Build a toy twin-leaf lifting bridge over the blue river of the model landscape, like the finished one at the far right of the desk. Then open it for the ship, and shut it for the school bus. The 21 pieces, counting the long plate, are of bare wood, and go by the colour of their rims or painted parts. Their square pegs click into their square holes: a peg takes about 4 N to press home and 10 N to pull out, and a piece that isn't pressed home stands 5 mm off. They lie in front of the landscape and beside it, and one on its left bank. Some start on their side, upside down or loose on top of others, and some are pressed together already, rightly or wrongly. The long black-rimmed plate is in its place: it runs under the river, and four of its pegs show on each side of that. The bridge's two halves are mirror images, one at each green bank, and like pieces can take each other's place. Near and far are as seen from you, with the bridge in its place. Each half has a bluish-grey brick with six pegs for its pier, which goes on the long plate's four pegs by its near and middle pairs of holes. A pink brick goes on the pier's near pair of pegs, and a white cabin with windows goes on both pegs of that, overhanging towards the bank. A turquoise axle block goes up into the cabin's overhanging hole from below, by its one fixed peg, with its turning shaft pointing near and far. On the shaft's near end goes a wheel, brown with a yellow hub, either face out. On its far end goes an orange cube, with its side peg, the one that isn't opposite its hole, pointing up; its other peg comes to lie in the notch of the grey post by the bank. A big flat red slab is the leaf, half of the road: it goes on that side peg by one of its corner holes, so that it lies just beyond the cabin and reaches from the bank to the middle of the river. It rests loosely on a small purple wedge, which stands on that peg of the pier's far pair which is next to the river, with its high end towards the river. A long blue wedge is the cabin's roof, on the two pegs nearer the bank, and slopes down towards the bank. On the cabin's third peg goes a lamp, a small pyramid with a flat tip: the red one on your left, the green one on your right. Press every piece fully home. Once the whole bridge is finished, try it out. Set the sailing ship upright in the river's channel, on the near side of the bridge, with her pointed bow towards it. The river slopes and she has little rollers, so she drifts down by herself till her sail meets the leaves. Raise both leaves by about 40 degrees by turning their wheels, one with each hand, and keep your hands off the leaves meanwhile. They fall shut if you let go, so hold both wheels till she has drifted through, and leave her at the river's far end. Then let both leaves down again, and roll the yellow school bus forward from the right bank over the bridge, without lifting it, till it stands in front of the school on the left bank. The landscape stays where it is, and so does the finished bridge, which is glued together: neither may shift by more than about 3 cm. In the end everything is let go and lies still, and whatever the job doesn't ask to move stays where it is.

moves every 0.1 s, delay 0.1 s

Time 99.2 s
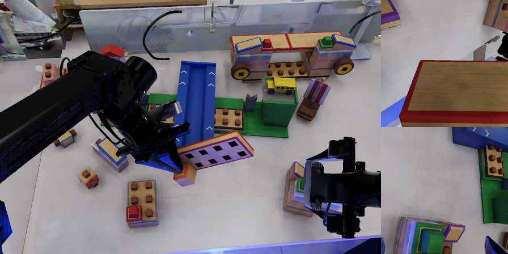C556 R560643317446575539509459591081 L496643322558577474577437487013

R531499488477504524500 L489495510527529489490
R527498490479504522500 L489494510528529488490
R511500494485503517500 L489493510527529488490
R497503497491502512500 L490493510527529488490
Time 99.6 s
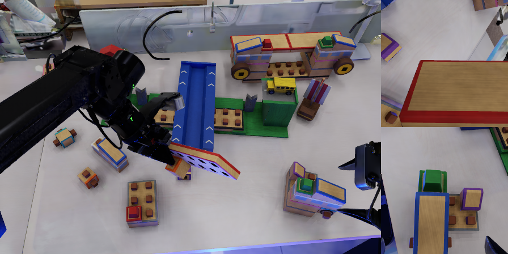C556 R575646315431569521522493597081 L492642326560577478556440443013

R493500500497502507500 L491493509526530487490
R494497501499501505500 L491493509526530487490
R495495501500501504500 L491493508526529487490
R496495500500501504500 L491495508525529488490
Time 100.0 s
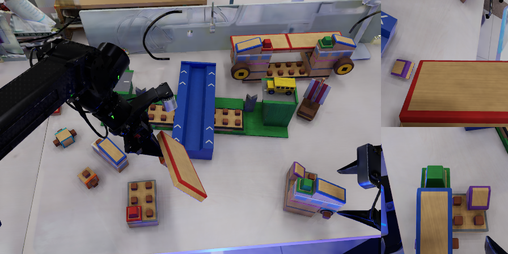C556 R574647314428567518522498597081 L487639330563575481522459411013

R496495500500502504500 L492495508525529488490
R496495500499502504500 L492495508525529488490
R497496500499501503500 L492495507524528488490
R498498500 L492495506522527488490
